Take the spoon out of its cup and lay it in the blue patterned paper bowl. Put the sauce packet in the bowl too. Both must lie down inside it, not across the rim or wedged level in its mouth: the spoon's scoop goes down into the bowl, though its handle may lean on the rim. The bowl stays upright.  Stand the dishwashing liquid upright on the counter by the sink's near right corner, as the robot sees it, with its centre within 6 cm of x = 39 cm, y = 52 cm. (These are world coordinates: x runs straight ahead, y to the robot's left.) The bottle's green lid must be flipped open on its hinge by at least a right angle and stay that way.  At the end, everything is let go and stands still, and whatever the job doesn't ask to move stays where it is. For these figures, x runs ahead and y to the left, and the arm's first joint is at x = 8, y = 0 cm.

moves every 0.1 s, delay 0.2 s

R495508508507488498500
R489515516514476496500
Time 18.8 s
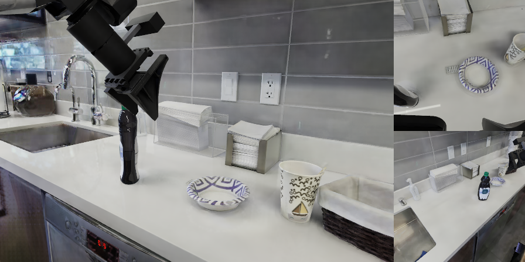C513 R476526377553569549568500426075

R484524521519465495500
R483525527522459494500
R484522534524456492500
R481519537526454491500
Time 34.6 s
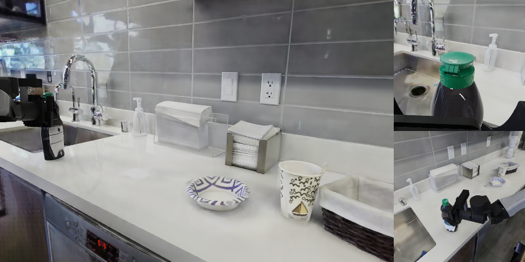C513 R378549467516513598599500484049

R505505499501505499526
R505503499501504499521
R505511497497504498500
R505517495494504497500
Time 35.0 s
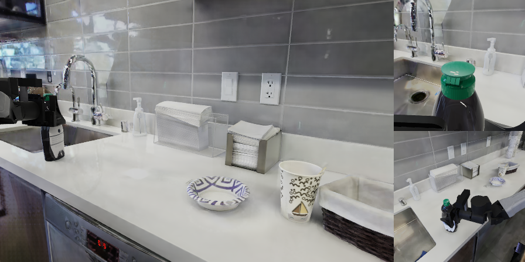C513 R378546469517507598598503483075

R505519495493504497500
R504520495493503497500
R503519496493502497500
R502518496494501497500
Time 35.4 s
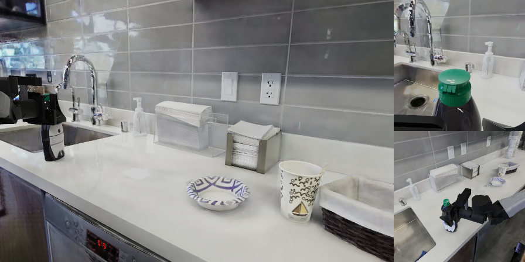C513 R379546469519506598598503480075

R501516497495501498500
R501512498496500498500
R500507500
R500503500
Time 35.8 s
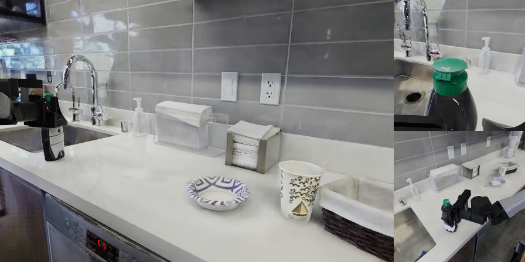C513 R380550467521511597598500479075

R498500501
R499499501
R499498501
R499498501
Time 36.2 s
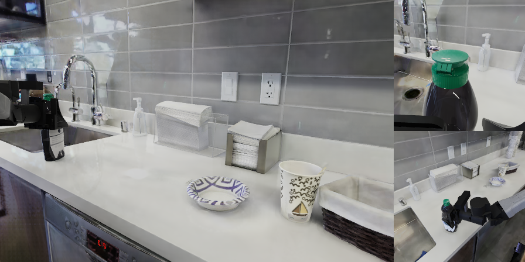C513 R380551467521512597598500479075

R498498501
R499498501
R499498501
R499498501
R499498501
R495496487
R491494474
R489488462
R487468458505499502500
R493428471509493504500
R502403484510488505500
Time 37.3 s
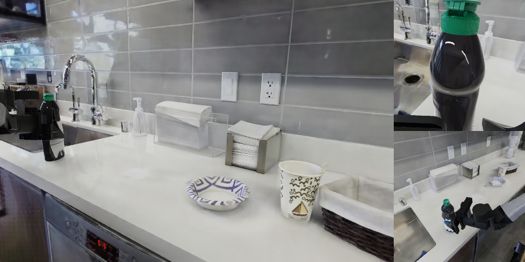C513 R377560458519519596598494482075

R505394493508482505500
R508397497506477503500
R506422501503468502500
R501450501501459500500
